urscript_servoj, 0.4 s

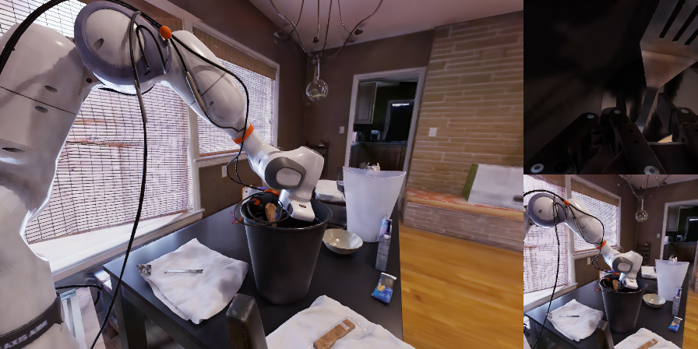R joints -18 26 -1 -111 11 121 52, 535 -137 122, -21 24 -95, 95 27 -14, 35. Camera 89 -526 510, 70 69 -22, 70 -71 1
servoj([-0.3104, 0.4528, -0.0088, -1.9301, 0.1873, 2.1108, 0.8990])
rq_move(153)

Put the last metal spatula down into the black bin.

servoj([-0.3031, 0.3107, -0.0155, -1.8842, 0.1601, 1.9249, 0.9353])
rq_move(152)
